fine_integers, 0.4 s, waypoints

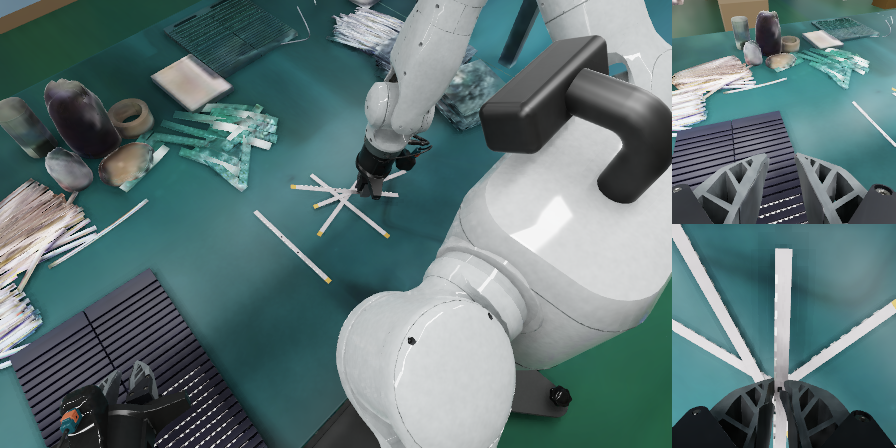R 333 -104 49, 16 14 -98, -74 68 -2, 9. L 250 416 256, 76 -30 -58, -36 -93 0, 19. Camera -9 310 798, 36 -36 -86, -71 -71 0
33298,-10376,4885,-11870,26896,978,862,24964,41636,25560,26068,-4887,13343,1913

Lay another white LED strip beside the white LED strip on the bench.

37170,-3278,5448,-16490,22644,1953,0,24955,41640,25546,26073,-4887,13335,1788
